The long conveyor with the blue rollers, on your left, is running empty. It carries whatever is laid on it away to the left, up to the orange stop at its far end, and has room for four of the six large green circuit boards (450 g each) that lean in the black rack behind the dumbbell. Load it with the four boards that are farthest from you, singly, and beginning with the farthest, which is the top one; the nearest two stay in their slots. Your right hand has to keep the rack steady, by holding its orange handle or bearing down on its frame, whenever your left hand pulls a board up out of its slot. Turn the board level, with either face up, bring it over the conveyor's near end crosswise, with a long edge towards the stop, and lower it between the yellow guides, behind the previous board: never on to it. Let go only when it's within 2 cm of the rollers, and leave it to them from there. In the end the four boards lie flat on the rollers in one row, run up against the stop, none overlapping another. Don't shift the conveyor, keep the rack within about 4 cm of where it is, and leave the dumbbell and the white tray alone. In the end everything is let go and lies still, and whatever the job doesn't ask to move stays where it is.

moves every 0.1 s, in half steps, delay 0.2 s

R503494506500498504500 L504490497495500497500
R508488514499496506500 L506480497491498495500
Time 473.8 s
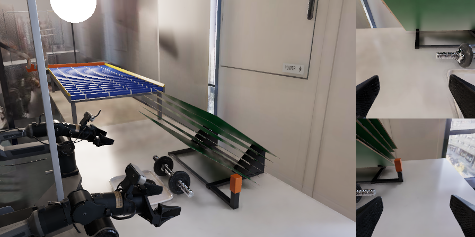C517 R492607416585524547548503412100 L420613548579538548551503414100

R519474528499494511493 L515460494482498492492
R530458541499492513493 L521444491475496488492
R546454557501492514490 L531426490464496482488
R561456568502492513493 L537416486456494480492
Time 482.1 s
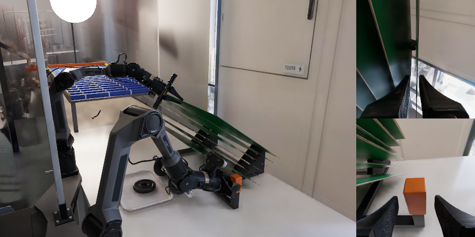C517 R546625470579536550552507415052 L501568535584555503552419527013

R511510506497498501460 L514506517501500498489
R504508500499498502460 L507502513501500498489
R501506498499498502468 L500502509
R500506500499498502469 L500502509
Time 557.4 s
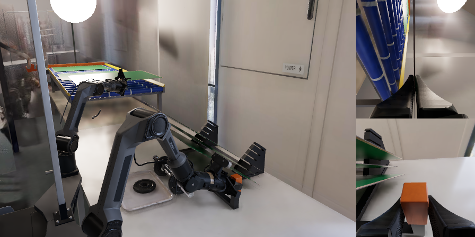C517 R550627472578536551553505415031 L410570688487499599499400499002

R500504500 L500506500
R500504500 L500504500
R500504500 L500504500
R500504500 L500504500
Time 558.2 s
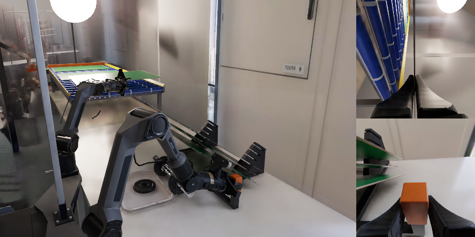C517 R550627472578536551553505415031 L410570688487499599499400499002

R498504499
hold
R500504500
hold
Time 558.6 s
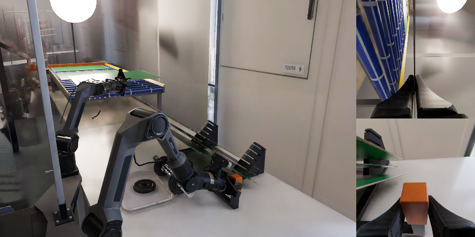C517 R550627472578536551553505415031 L410570688487499599499400499002

R500504500
R500504500
R500504500
R500504500
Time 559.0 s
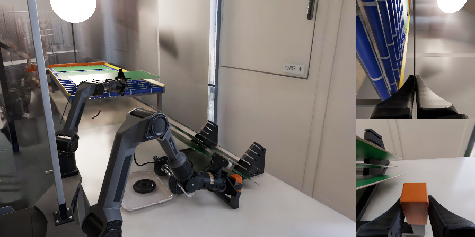C517 R550627472578536551553505415031 L410570688487499599499400499002

R500504500
R500504500
R500504500
R500504500
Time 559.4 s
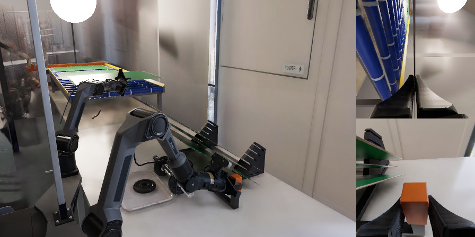C517 R550627472578536551553505415031 L410570688487499599499400499002

R500504500
R500504500
R500504500
R498504499
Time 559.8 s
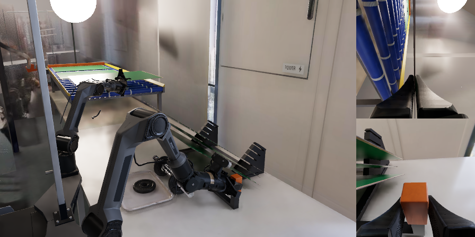C517 R550627472578536551553505415031 L410570688487499599499400499002

R500504500
R500504500
R500504500
R500504500
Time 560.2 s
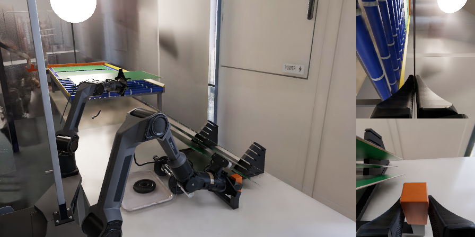C517 R550627472578536551553505415031 L410570688487499599499400499002

R500504500
R500504500 L498510508
R500504500 L493518517
R500504500 L486532529502500501499
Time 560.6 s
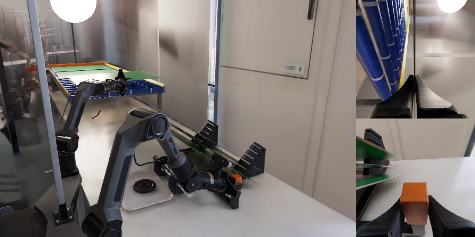C517 R550627472578536551553505415031 L410571688487499599499400499002

R498504499 L479538539
R500504500 L478540536
R500504500 L481540531
R500504500 L489534517
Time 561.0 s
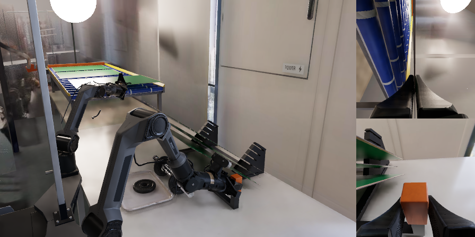C517 R550627472578536551553505415031 L408579692487501599500400501002

R500504500 L495526509
R500504500 L496514503506500501499
R500504500 L496508500506498501499
R500504500 L494502499506498501499
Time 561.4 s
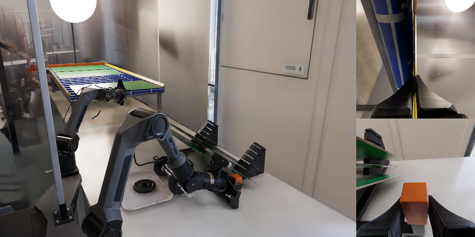C517 R550627472578536551553505415031 L407588695488501599499400501002

R500504500 L494498499
R500504500 L494494499
R500504500 L494492499
R500504500 L494492499
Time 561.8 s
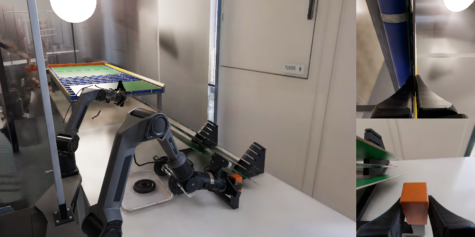C517 R550627472578536551553505415031 L407589695488500599500400500002

R500504500 L494492499
R500504500 L494494499
R500504500 L496494500
R500504500 L496494500
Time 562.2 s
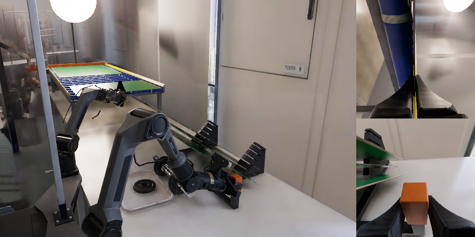C517 R550627472578536551553505415031 L406589695488500599500400500002

L497496501
R500504500
R500504500
R500504500
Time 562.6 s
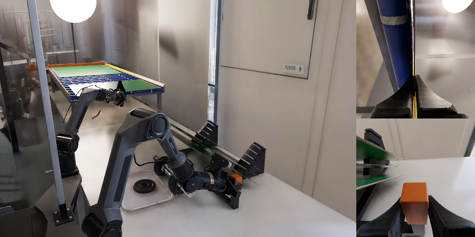C517 R550627472578536551553505415031 L406588695488499599500400499002

R500504500
hold
R500504500
R500504500
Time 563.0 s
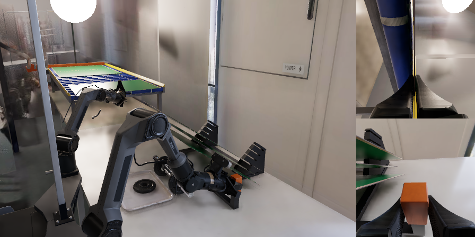C517 R550627472578536551553505415031 L406588695487499599500400499002

R500504500
R500504500
R500504500
R498504499
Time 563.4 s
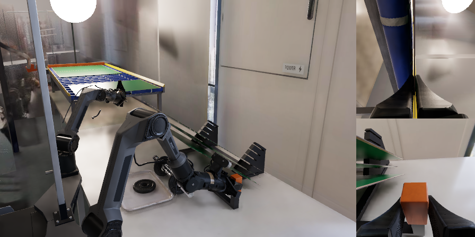C517 R550627472578536551553505415031 L406588695487499599500400499002

R500504500
R500504500
R498504499
R500504500
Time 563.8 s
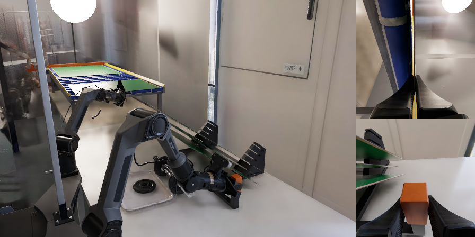C517 R550627472578536551553505415031 L406588695487499599500400499002

R500504500
R500504500
hold
R500504500
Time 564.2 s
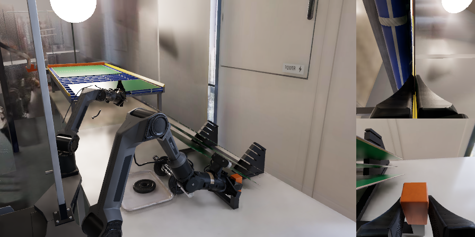C517 R550627472578536551553505415031 L406588695487499599500400499002

R498504499
R500504500
R500504500
R500504500
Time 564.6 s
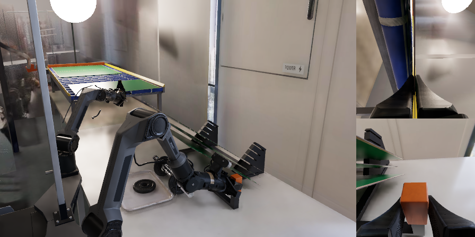C517 R550627472578536551553505415031 L406588695487499599500400499002

R500504500
R498504499
hold
R500504500
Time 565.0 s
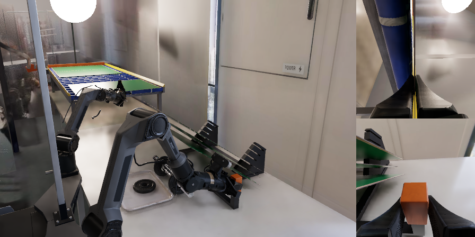C517 R550627472578536551553505415031 L406588695487499599500400499002

R500504500
R500504500
R500504500
R500504500
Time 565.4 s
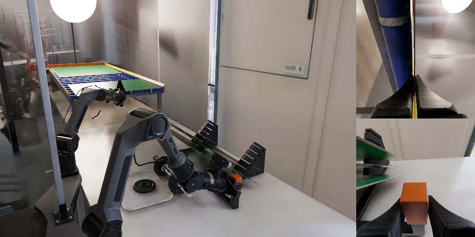C517 R550627472578536551553505415031 L406588695487499599500400499002

R498504499
R498504499
R500504500
R500504500
R500504500
R500504500
R500504500
R500504500
R500504500
R500504500
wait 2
R498504499
R500504500
R500504500
hold
R500504500
hold
R498504499
R498504499
R500504500
R500504500
R500504500
hold
R498504499 L500500500500500500540
R498504499 L500500500500500500540
R500504500 L503510499496500498540
R500504500 L506526501491502495526
R500504500 L508530502491504495513
R500504500 L508532502491504495500
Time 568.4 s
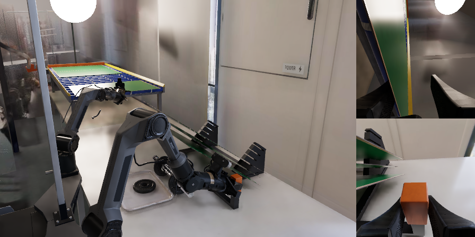C517 R550627472578536551553505415031 L405583695486494599503400494052

R500504500 L508534502491504495500
R500504500 L506532501490502497500
R498504499 L506530501492502498500
R500504500 L515522490494502499500
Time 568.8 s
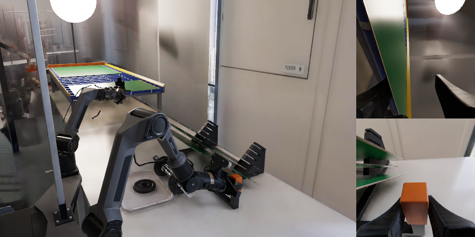C517 R550627472578536551553505415031 L405583695486494599502400495060

R500504500 L523514479
R498504499 L537492461496506498495
R500504500 L551470448499510497495
R500504500 L564446430502514496493
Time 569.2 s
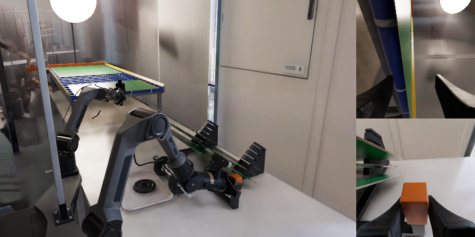C517 R550627472578536551553505415031 L407587693487499599501400499059

L573434421502518496500
R500504500 L583426407502526496494
R500504500 L592422395500532496500
L595428386497536496495
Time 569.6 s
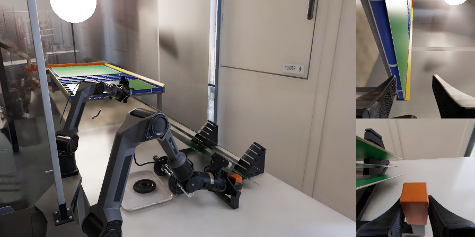C517 R550627472578536551553505415031 L417578681495500600498400500051

R500504500 L595432381496538498500
R500504500 L592444375494540499495
R498504499 L589450371494542499500
R498504499 L583460365493542501500
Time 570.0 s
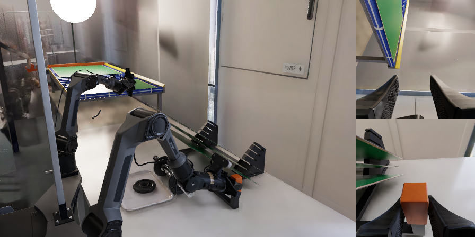C517 R550627472578536551553505415031 L432565662515501599494400502044

R500504500 L581468362492542502500
R500504500 L576478357489544503494
L574484353489544503495
L567494350488544505495
